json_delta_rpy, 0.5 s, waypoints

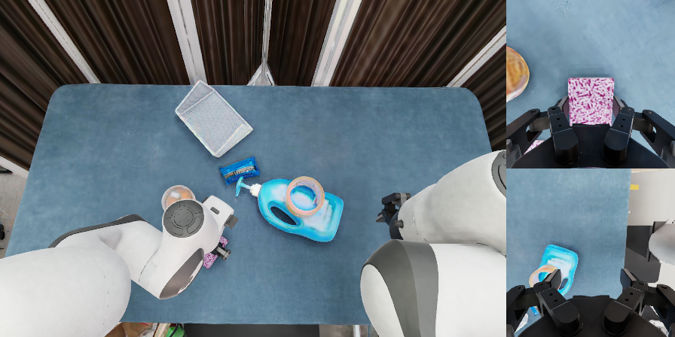R 323 -251 295, -3 1 -100, -100 0 3, 85. L 355 111 25, -1 1 -100, -56 -83 -1, 59. Camera 245 -24 874, 36 3 -93, 1 -100 -2

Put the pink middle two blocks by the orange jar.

{"left": {"position": {"x": 5.6, "y": -5.9, "z": -9.2}, "rotation": {"roll": -0.5, "pitch": -0.3, "yaw": -0.7}, "grip": 0.62}}
